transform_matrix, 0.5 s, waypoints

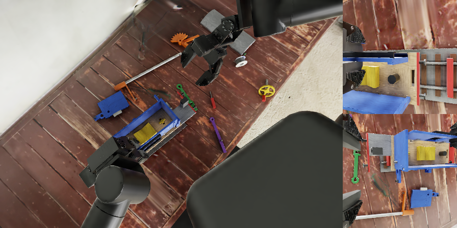R 363 -263 206, 19 50 -85, 97 -22 9, 70. L 322 52 159, -4 -26 -96, 99 -17 0, 15. Camera 180 48 953, 18 -20 -96, -75 -66 0
right matrix: 0.139 0.973 0.186 0.363 0.839 -0.216 0.500 -0.263 0.527 0.087 -0.846 0.206; gripper: 0.070
left matrix: 0.165 0.985 -0.045 0.322 0.950 -0.171 -0.260 0.052 -0.264 0.001 -0.965 0.159; gripper: 0.015

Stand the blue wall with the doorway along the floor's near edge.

right matrix: 0.139 0.973 0.186 0.363 0.839 -0.216 0.500 -0.262 0.527 0.087 -0.846 0.206
left matrix: 0.164 0.985 -0.047 0.321 0.950 -0.171 -0.263 0.051 -0.267 -0.002 -0.964 0.146; gripper: 0.000
